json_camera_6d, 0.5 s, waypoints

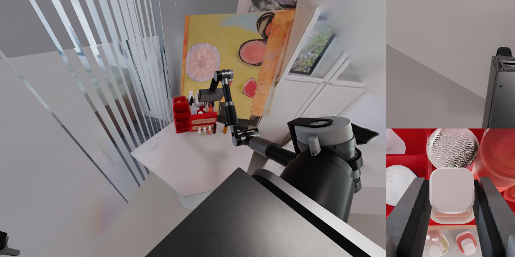R 105 -178 930, -7 33 94, 99 -11 11, 17. L -618 427 389, 1 77 64, 76 -42 49, 82. Base. Head -40 41. Camera 722, 0 -76 -65
{"right": {"position": [0.105, -0.178, 0.930], "rotation": [-0.140, -0.938, 0.316, 0.988, -0.109, 0.112], "gripper": 0.017}, "left": {"position": [-0.618, 0.427, 0.389], "rotation": [-0.649, -0.479, 0.591, 0.761, -0.423, 0.492], "gripper": 0.082}, "base": [0.000, 0.000, 0.000], "head": [-0.700, 0.710]}

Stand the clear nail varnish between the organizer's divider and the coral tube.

{"right": {"position": [0.104, -0.179, 0.939], "rotation": [-0.138, -0.939, 0.316, 0.988, -0.107, 0.113], "gripper": 0.000}, "left": {"position": [-0.618, 0.427, 0.389], "rotation": [-0.648, -0.480, 0.591, 0.761, -0.424, 0.491], "gripper": 0.082}, "base": [0.000, 0.000, 0.000], "head": [-0.699, 0.710]}
